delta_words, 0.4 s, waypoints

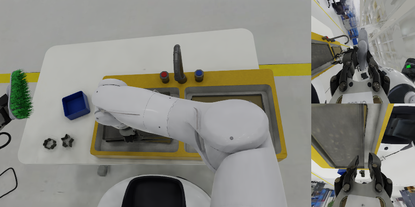R -201 745 249, 0 100 0, 1 0 -100, 28. L -476 487 272, 79 -26 55, -11 -95 -29, 22. Camera 867, -16 89 42, 99 17 0

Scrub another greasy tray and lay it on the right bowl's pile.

R left 7 down 41 near 2 tipaway 0 open 1 L right 0 tipaway 0 close 22
